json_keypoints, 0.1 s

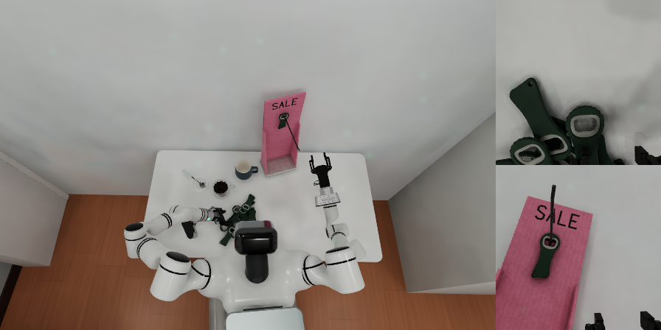R 495 -298 287, 94 15 31, 7 -97 23, 48. L 315 130 34, 18 -49 -85, 89 45 -7, 57. Camera -107 21 1411, 46 0 -89, -3 -100 -1
{"right": {"points": [382.0, -315.8, 249.3, 492.3, -265.2, 278.6, 497.2, -331.4, 294.6]}, "left": {"points": [292.6, 188.8, 136.7, 348.8, 147.4, 31.8, 280.6, 112.5, 37.1]}}

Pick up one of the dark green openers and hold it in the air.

{"right": {"points": [390.7, -289.7, 250.5, 501.2, -232.5, 246.1, 511.3, -288.1, 281.3]}, "left": {"points": [290.5, 161.1, 149.8, 334.8, 123.3, 39.9, 276.6, 94.1, 46.0]}}
